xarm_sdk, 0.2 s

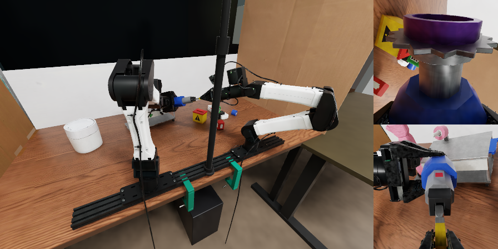R 225 -100 258, 73 60 -33, 50 -80 -34, 8. L 346 -4 205, 49 -81 -34, 46 -9 88, 54. Camera -386 284 528, 77 -37 -51, -43 -90 0
right.set_servo_cartesian([225.3, -99.7, 257.6, -134.2, -62.0, -10.2])
right.set_gripper_position(68)
left.set_servo_cartesian([346.4, -3.8, 205.3, 111.0, 19.1, 38.3])
left.set_gripper_position(484)

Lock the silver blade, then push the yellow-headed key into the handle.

right.set_servo_cartesian([228.3, -98.1, 255.7, -134.3, -61.9, -10.2])
right.set_gripper_position(0)
left.set_servo_cartesian([346.4, -3.9, 205.2, 111.0, 19.1, 38.3])
left.set_gripper_position(370)
